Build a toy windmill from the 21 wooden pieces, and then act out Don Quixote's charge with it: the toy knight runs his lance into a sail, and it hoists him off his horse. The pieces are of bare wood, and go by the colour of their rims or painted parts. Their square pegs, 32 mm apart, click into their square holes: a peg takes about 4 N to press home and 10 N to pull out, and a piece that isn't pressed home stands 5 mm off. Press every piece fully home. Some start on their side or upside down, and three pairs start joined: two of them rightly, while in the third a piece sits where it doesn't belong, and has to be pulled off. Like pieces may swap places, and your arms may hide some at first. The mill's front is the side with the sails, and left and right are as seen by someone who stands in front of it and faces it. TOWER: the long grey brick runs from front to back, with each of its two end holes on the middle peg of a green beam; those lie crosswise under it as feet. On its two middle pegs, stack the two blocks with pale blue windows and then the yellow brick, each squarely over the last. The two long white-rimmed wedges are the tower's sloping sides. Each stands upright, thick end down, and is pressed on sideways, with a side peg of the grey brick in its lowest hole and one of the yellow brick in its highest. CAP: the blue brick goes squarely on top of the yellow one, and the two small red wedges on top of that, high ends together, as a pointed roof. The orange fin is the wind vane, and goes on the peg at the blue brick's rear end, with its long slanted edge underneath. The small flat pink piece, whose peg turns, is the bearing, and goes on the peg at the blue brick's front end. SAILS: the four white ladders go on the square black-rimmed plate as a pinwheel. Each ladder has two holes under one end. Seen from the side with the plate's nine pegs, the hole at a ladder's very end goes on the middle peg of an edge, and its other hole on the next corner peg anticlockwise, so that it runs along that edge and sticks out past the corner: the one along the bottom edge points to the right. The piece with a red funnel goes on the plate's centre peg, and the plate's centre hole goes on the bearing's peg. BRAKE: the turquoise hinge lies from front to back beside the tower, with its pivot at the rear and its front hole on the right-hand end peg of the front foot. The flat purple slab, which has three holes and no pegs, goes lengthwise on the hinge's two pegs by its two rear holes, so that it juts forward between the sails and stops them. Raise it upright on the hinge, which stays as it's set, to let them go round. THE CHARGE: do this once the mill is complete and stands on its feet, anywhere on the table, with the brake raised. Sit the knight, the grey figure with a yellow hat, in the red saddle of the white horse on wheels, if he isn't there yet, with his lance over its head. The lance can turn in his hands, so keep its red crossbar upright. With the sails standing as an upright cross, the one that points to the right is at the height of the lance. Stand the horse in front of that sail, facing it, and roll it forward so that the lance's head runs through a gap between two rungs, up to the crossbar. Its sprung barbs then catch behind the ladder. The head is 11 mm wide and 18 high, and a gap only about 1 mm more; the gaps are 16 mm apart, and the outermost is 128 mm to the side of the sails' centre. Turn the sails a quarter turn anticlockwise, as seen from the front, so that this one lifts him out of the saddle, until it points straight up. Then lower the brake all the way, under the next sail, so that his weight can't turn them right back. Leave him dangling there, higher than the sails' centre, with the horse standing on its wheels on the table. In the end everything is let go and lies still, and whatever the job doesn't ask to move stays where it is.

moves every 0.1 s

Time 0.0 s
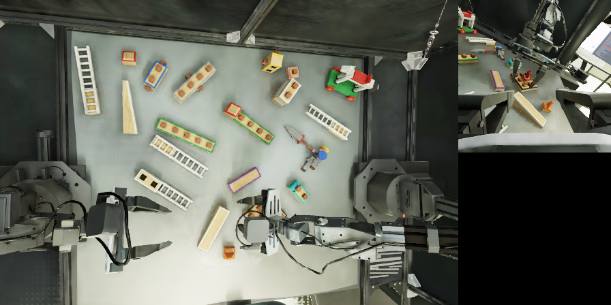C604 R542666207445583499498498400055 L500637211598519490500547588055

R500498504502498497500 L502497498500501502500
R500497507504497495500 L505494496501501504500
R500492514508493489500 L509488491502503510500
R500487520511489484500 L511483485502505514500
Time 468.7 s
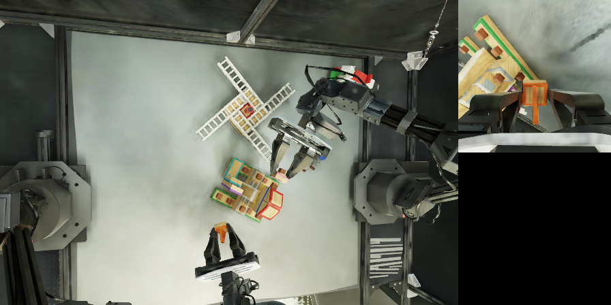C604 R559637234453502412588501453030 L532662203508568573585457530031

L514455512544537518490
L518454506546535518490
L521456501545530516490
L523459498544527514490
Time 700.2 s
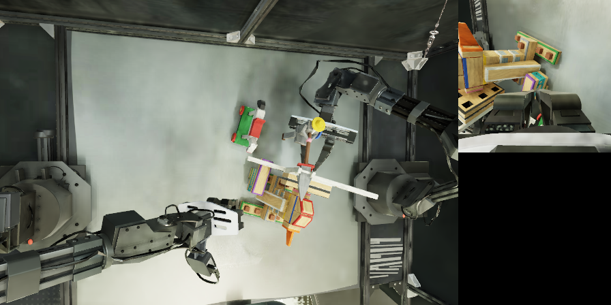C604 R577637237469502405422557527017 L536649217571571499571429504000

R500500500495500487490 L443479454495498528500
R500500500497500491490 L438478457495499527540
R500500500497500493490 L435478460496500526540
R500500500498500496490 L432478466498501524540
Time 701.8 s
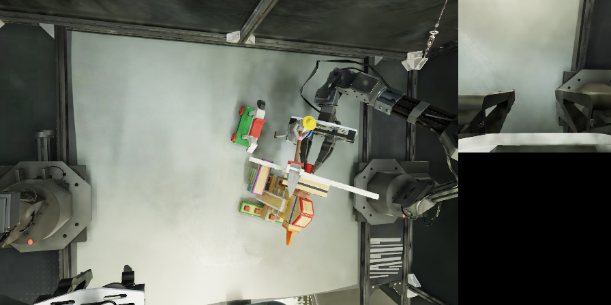C604 R577637237469502405430567524017 L471632194503600494600497503053

L502500497
L501500498
hold
hold
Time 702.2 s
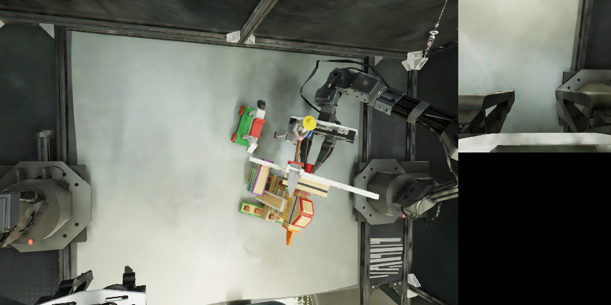C604 R577637237469502405430567524017 L471632194502600495600498502053

hold
R500500500500500500514
R500500500500500500514
R500500500500500500511
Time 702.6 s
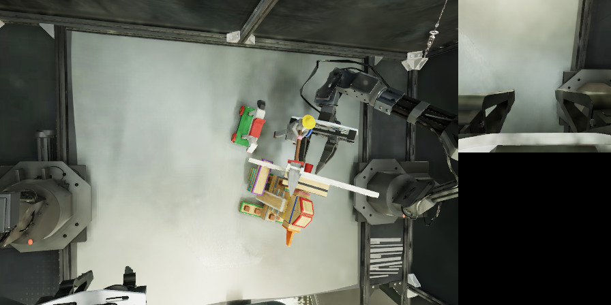C604 R577637237469500405429567524029 L471632194502600495600498501053

R500503500
R500503500
R500503500
R500502500
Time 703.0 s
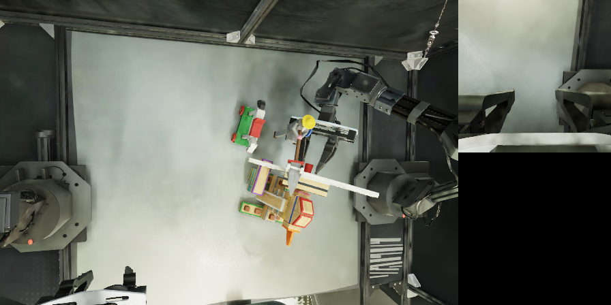C604 R577637237469501405430567524029 L471632194502600495600498501053

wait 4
R501500502
R502500505
R504500512
R505499519
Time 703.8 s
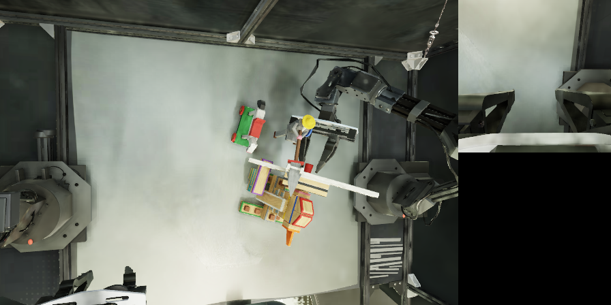C604 R578637239470502405429567524029 L471632194502600495600498501053

R511500527502500500500
R517500531504500500500
R530500532510499500500
R541501530515498500500
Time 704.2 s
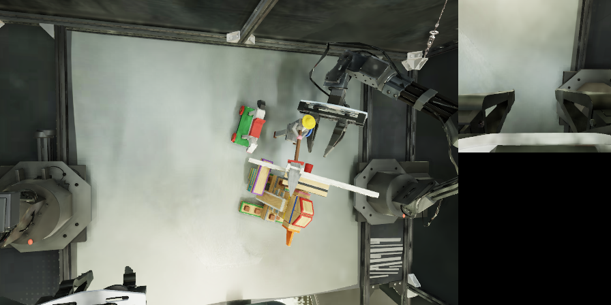C604 R585638248471508405430566527029 L471632194502600495600498501053

R555497523525495500500
R566492516532491500500
R568488501538483501500
R567486490540477500500
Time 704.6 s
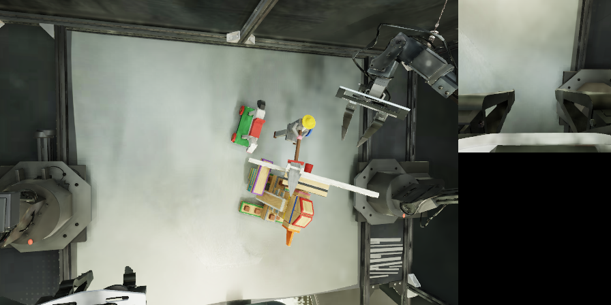C604 R607635253483544412424551540029 L471632194502600495600498501053

R556483478542469502500
R547482470542463503500
R532483464539458507500
R524485462536455509500
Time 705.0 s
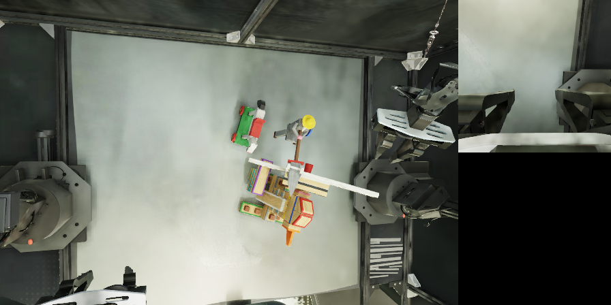C604 R621629244509579439408530526029 L471632194502600495600498501053

R514490463531455512525
R507493464527456514525
R499498465522458515514
R493501466518460515500
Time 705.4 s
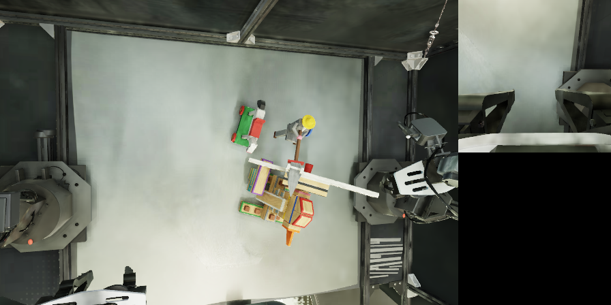C604 R623624229514597481403510476053 L471632194502600495600498501053

R485506464513464514500
R479510461510468513500
R476514461507474510500
R475516462504480508500
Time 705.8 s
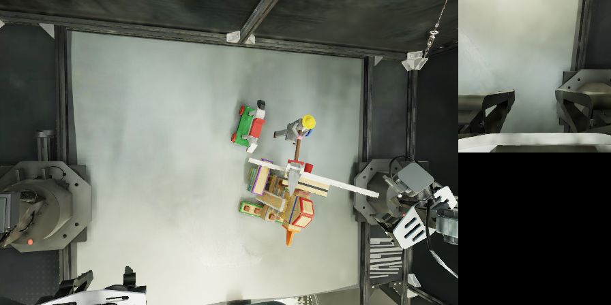C604 R617627214502600495418499443053 L471632194502600495600498501053

R480514472502488505500
R483513480502493502500
R490510490502496500500
R494507496
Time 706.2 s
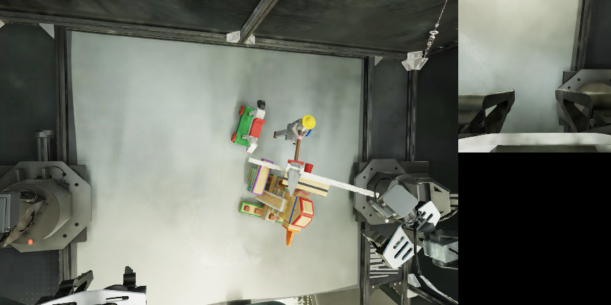C604 R613629207498600496423496437053 L471632194502600495600498501053

R497505500
R497504501
R497504501
R497504501
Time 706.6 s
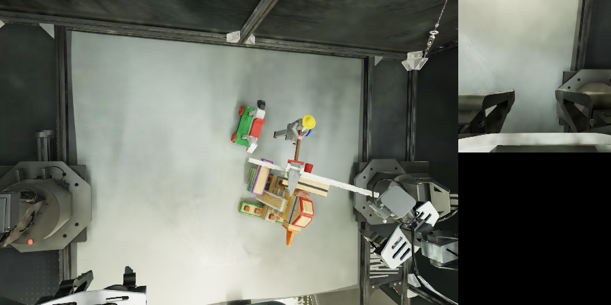C604 R612630207499600496423497436053 L471632194502600495600498501053

R498502501
hold
hold
hold
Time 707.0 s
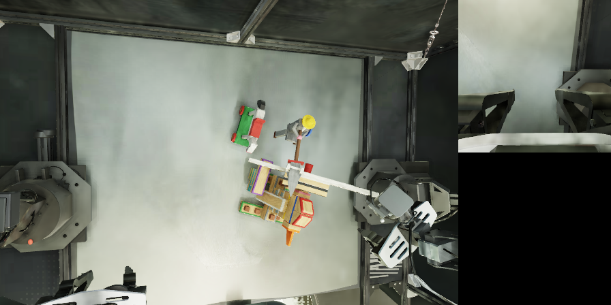C604 R612631208500600497423498436053 L471632194502600495600498501053

hold
hold
hold
hold
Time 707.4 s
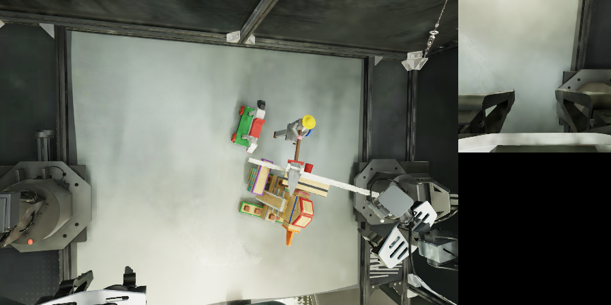C604 R612631208500600497423498436053 L471632194502600495600498501053

hold
hold
hold
hold
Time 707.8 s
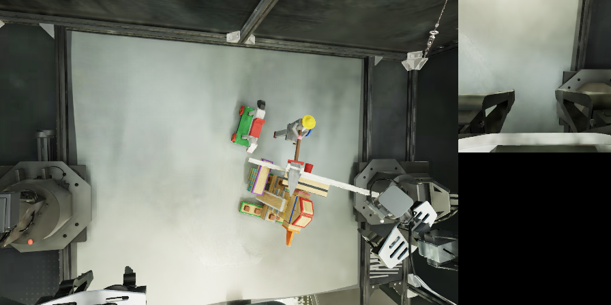C604 R612631208500600497423498436053 L471632194502600495600498501053

hold
hold
hold
hold
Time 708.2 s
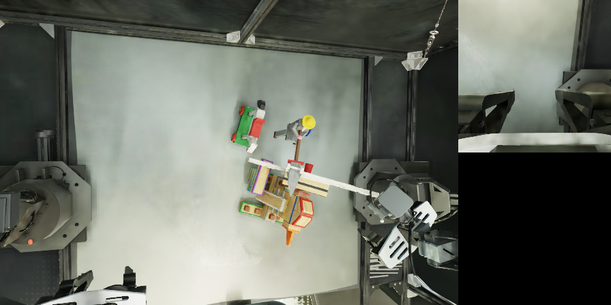C604 R612631208500600497423498436053 L471632194502600495600498501053

done
